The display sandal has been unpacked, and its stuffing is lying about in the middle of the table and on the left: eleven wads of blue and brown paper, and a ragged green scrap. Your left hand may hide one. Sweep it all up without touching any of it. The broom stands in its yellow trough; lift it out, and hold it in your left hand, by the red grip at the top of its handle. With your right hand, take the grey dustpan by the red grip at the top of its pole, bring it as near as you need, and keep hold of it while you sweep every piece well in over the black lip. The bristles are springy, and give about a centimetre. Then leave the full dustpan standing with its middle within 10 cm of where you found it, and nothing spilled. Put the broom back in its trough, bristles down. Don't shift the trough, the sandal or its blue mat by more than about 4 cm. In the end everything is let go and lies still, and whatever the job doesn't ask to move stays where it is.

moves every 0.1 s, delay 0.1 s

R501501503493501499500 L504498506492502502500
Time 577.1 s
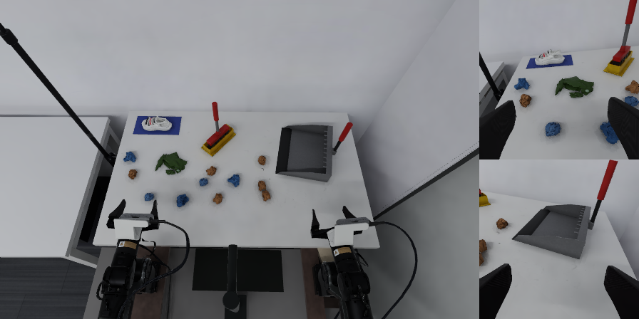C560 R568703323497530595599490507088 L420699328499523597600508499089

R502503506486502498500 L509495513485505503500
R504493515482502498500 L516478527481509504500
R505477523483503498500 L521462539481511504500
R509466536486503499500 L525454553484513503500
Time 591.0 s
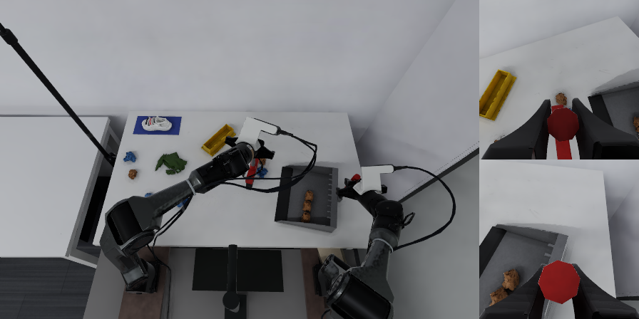C560 R588697345497567574600499506020 L508675370530566569592499461020

L443489530504501502490
L457488521504502501490
L468488514504502501490
L481487506504502501490
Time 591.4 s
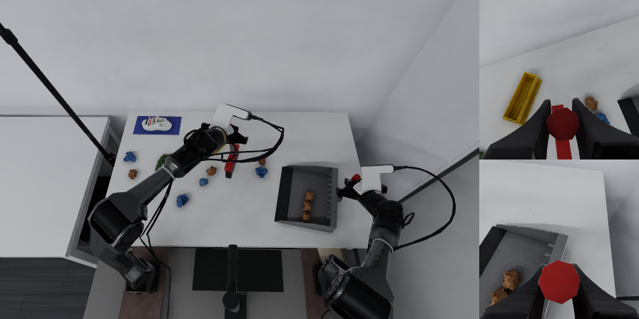C560 R588697345497567574600499506020 L491676381530567568592499461020

L489487500504501501490
L494486497504501500490
L495486496504500500490
L495486496504500500490
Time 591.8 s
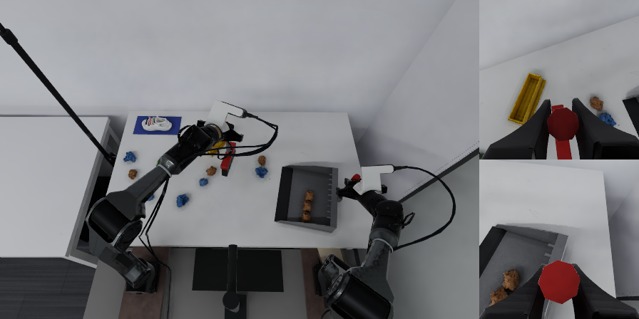C560 R588697345497567574600499506020 L489676383530567568592499460020

L495486496504500500490
L495489497503500500490
L497493499
L499498500
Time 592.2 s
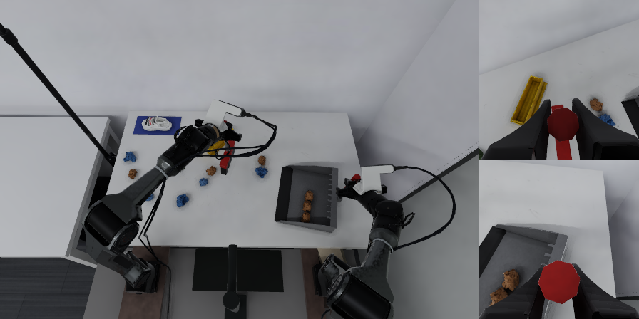C560 R588697345497567574600499506020 L488673382531565569592499460020

hold
hold
hold
hold
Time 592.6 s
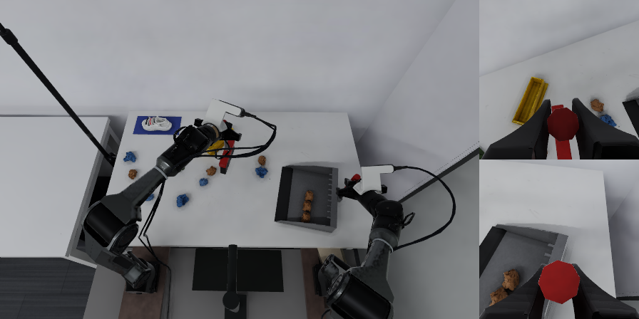C560 R588697345497567574600499506020 L487673382531565570592500460020

L512502504500506500490
L524504508499512500490
L542502513500522500490
L555501515500529499490
L552500513500528498490
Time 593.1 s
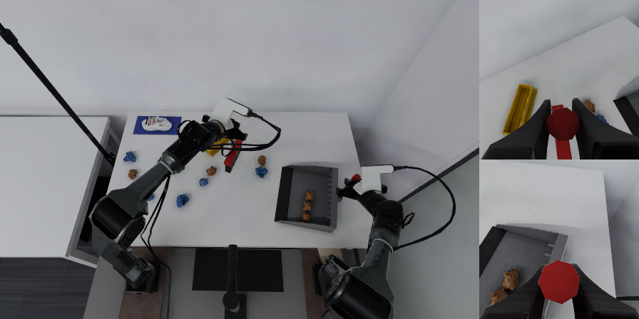C560 R588697345497567574600499506020 L496673385541565564584500446020

L545499508500525498490
L529511503499516497490
L516521501500509497490
L509525499499504497490
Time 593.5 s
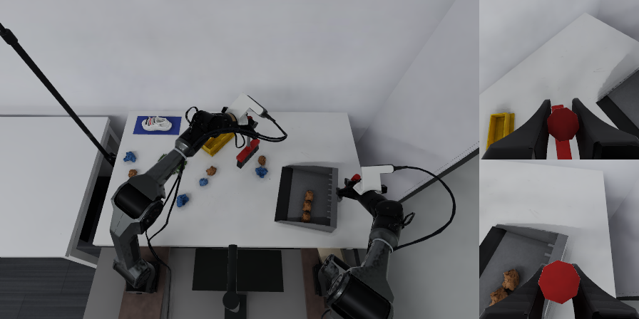C560 R588697345497567574600499506020 L509677388555566551568500427020

L507524499499501496490
L517513490499501496490
L528502481499501496490
L540494470499504495490
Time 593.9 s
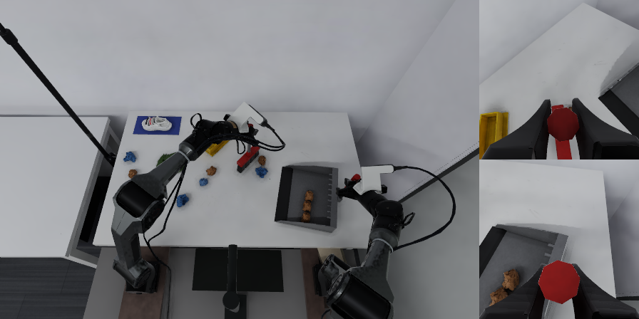C560 R588697345497567574600499506020 L510686387556566550567501425020

L546493462499507495490
L545493458499508496490
L542494457499507497490
L538495458498502497490
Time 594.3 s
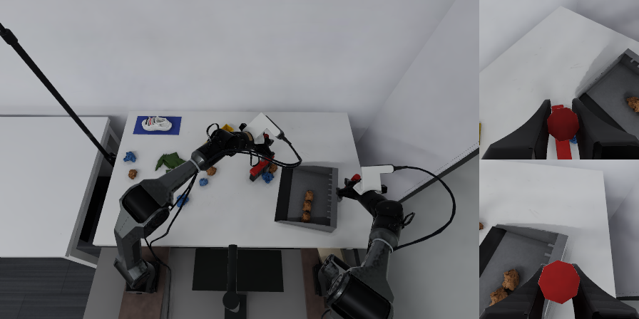C560 R588697345497567574600498506020 L524686376560566546561501421020

L535495458499499497490
L533494463499492497490
L532493467499488497490
L533490475499482497490
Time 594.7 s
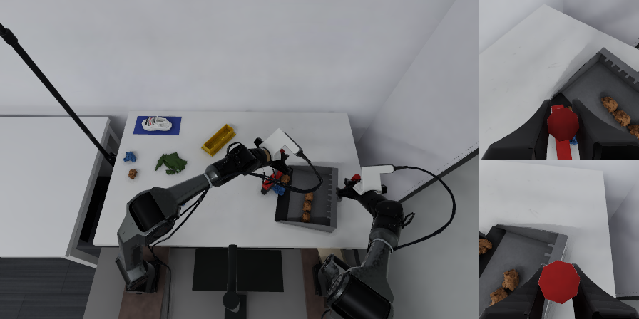C560 R588697345497567574600498506020 L535687363558566548563501422020

L534490481500478498490
L532490485500476499490
L528488487501476499490
L519484490501478499490
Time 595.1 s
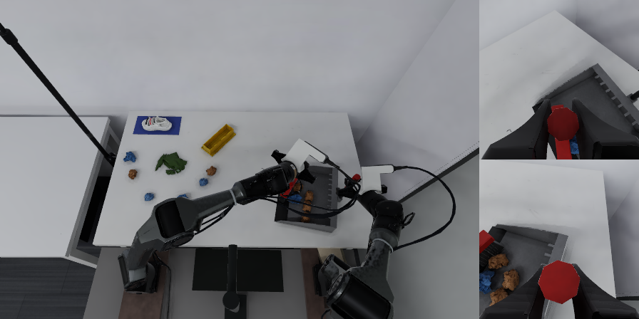C560 R588697345497567574600498506020 L548685356547564561579501438020

L512479492501480498490
L492471497502486499490
L474464501502492500490
L457457507503495501490
